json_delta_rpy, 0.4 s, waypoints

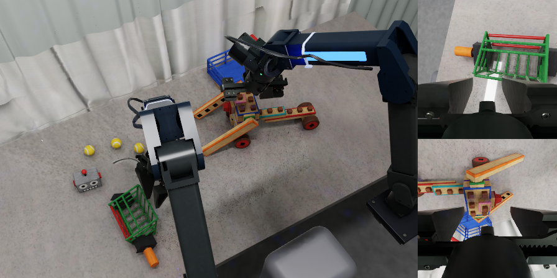R 418 -100 215, 37 -1 -93, 33 94 12, 79. L 321 232 123, -30 41 -86, 95 16 -26, 41. Camera -169 354 1037, 51 -29 -81, -51 -86 -1

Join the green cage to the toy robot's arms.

{"right": {"position": {"x": -13.7, "y": -3.5, "z": -33.9}, "rotation": {"roll": -8.9, "pitch": -6.2, "yaw": -1.9}}, "left": {"position": {"x": 7.5, "y": -10.0, "z": -0.8}, "rotation": {"roll": 17.6, "pitch": -2.4, "yaw": -5.1}, "grip": 0.50}}
